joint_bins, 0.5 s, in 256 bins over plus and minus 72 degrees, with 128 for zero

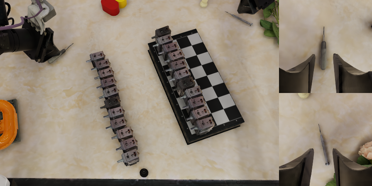R joints -5 146 134 -47 -28 -39, 591 -299 66, 48 44 -76, 66 -75 -2, 37. L joints 7 110 68 -12 37 39, 450 277 58, 53 -54 -66, -70 -71 2, 36. Camera -2 -2 752, 40 3 -92, 1 -100 -3

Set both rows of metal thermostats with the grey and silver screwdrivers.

128 129 118 139 128 128 101 128 136 122 142 128 128 99
